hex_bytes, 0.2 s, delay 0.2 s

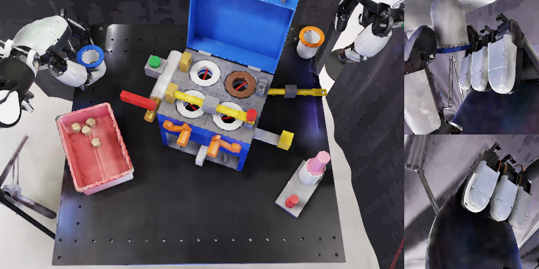R 258 588 440, -64 76 -1, 1 0 -100, 41, tips 31 104 73, 33 37 79, 25 75 6, 39 75 -6, 52 74 -22. L -200 663 439, 76 61 22, -27 -1 96, 39, tips 23 -100 70, 21 -34 73, 23 -72 9, 39 -70 -3, 56 -67 -12. Camera 721, 1 92 40, 100 -1 0

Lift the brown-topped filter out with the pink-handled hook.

80080080080080080081C80080080080080080080080080080080080080080080082780F8207FE7F97F5FFF800800800800800800800800800800800800800800800
